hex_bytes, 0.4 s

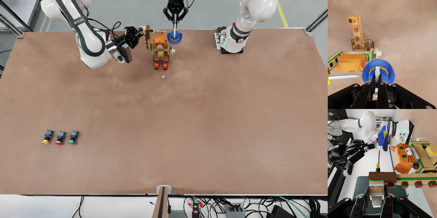R -144 642 694, 76 4 64, -3 100 -2, 31. L 48 618 710, 1 96 -29, 100 -3 -5, 8. Camera 928, -2 94 33, 100 2 0

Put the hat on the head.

800800800800800800FF47FF7CA7F880E7FF80DFFF
